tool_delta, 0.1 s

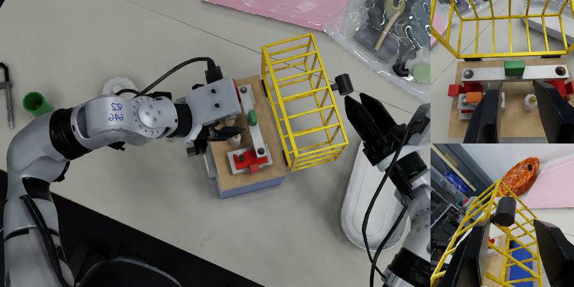R 207 718 253, -49 8 87, 69 64 33, 39. L 32 758 237, 76 62 19, 24 0 -97, 28. Camera 940, 0 97 26, 100 0 0

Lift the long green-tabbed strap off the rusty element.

R500500500500500500501 L504498498500501500501
